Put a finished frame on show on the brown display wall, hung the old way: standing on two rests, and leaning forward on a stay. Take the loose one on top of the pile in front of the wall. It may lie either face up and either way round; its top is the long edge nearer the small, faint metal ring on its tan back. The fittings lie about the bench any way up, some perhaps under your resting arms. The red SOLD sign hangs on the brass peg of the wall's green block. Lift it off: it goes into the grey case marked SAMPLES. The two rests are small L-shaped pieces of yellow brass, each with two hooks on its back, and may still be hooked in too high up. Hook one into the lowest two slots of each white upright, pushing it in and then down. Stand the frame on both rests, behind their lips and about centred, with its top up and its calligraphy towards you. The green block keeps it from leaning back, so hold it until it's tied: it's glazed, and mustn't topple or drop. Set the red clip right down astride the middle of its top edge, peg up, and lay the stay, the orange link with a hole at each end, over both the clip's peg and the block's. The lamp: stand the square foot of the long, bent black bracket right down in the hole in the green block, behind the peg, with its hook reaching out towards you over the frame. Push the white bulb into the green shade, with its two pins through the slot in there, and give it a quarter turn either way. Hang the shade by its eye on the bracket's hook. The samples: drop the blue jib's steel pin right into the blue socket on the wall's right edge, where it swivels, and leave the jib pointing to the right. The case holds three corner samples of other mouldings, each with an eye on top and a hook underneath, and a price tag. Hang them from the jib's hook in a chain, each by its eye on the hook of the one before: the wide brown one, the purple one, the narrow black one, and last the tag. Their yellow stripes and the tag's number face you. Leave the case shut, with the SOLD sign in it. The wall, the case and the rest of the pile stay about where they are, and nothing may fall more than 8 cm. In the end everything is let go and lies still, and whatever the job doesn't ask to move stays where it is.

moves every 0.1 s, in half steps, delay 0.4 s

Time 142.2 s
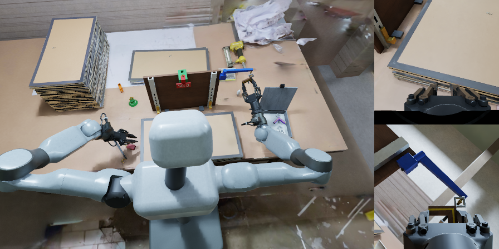C562 R579738448474466590571429493055e627711310 L425788379560577524532504405027e354674295

R498508504
R500504502
hold
hold
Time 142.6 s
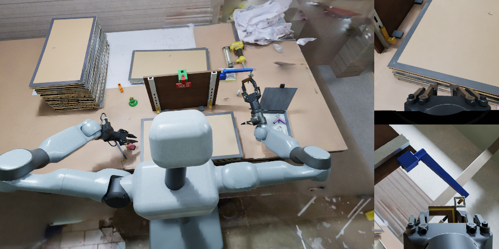C562 R579739450475466590571429493055e627711312 L425788379560577524532504405027e354674295

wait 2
R500500500500500500514
R500500500500500500510
R503504490500500500508
R506508477
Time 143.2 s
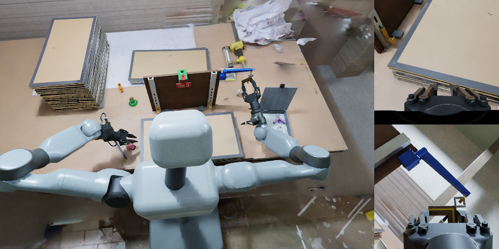C562 R579739450474466590570429493055e627711313 L425788379560577524532504405027e354674295

R510512471
R510512471
R510512471
R510512471
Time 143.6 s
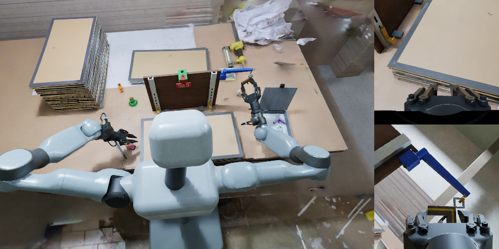C562 R579740449474466590570429493064e627711312 L425788379560577524532504405027e354674295

R508510479
R513512483494502498500
R517514483488504499500
R525510482488506501500
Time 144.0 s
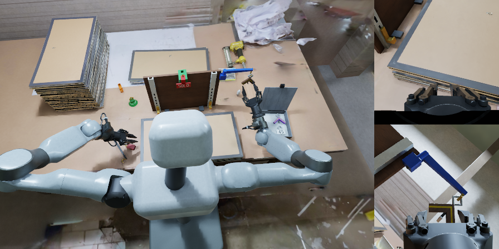C562 R581742443474466590570429493064e627711308 L425788379560577524532504405027e354674295

R525506482490506501500
R521506484492504499500
R521508486488504499500
R525512490484506499500
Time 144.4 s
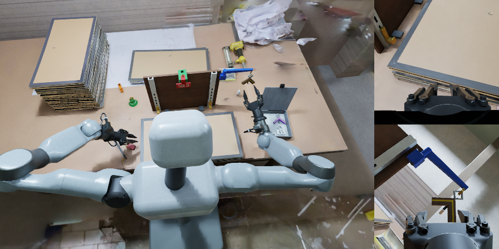C562 R583746440475472593570428497064e628712301 L425788379560577524532504405027e354674295

R527508490484506501500
R525508490484506501500
R525508490484506499500
R525510490484504499500
